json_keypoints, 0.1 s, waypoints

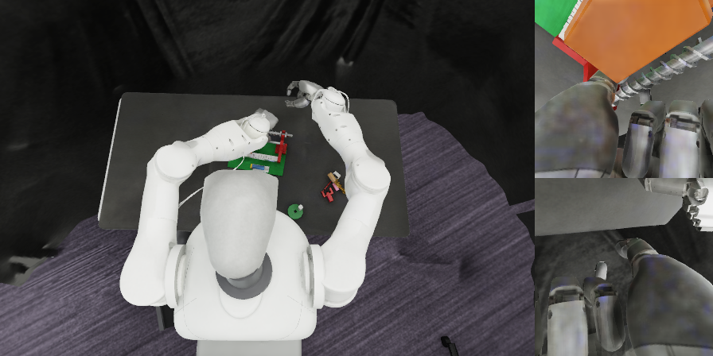R 654 -151 140, 8 62 -78, -97 23 8, 28, tips -39 -80 196, -36 -115 195, -17 -77 100, 3 -78 93, 23 -84 83. L 540 -77 72, 2 3 -100, 98 -22 1, 28, tips -45 76 197, -43 112 197, -20 75 101, 1 77 96, 18 80 85. Camera -9 -42 1240, 30 -2 -95, -2 -100 1
{"right": {"points": [644.0, -225.3, 234.0, 677.1, -156.5, 138.3, 630.3, -145.5, 142.3], "thumb": [-39.0, -80.4, 196.4], "index": [-36.1, -114.9, 195.2], "middle": [-17.2, -77.3, 99.8], "ring": [2.7, -78.4, 93.2], "little": [22.6, -83.7, 83.4]}, "left": {"points": [537.6, -80.4, 191.8, 562.9, -82.4, 72.2, 516.5, -72.0, 71.6], "thumb": [-44.8, 76.4, 197.5], "index": [-42.5, 112.1, 197.3], "middle": [-19.7, 74.9, 100.6], "ring": [0.8, 77.0, 95.7], "little": [18.1, 80.3, 85.4]}}

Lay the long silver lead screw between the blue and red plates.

{"right": {"points": [643.5, -225.9, 233.5, 677.9, -156.8, 138.2, 629.5, -145.1, 142.3], "thumb": [-38.8, -81.2, 196.1], "index": [-35.8, -113.6, 194.7]}, "left": {"points": [538.1, -81.1, 194.2, 566.3, -84.1, 74.7, 515.3, -72.8, 73.8], "ring": [0.8, 76.9, 95.7], "little": [18.0, 80.4, 85.3]}}
